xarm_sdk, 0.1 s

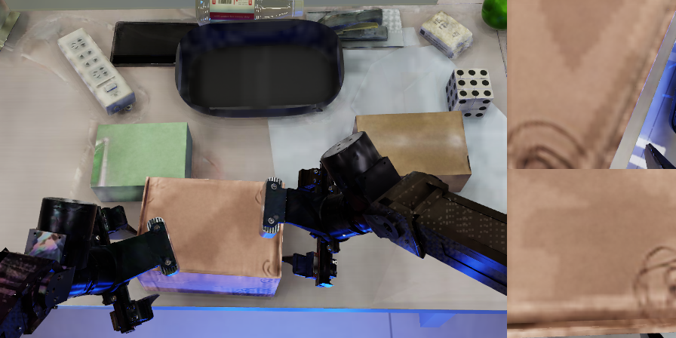R 276 -48 90, 17 61 -78, 98 -19 6, 77. L 261 164 78, 29 -39 -88, -95 -20 -23, 88. Camera 1 0 851, 45 -1 -89, -11 -99 -4
right.set_servo_cartesian([275.7, -48.2, 89.8, 175.8, -38.7, 81.5])
right.set_gripper_position(741)
left.set_servo_cartesian([260.5, 163.6, 78.4, -165.2, -25.1, -84.7])
left.set_gripper_position(849)

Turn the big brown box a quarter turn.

right.set_servo_cartesian([264.2, -29.4, 126.7, 173.8, -44.4, 83.0])
right.set_gripper_position(739)
left.set_servo_cartesian([249.1, 131.6, 109.6, -165.4, -32.3, -92.9])
left.set_gripper_position(847)
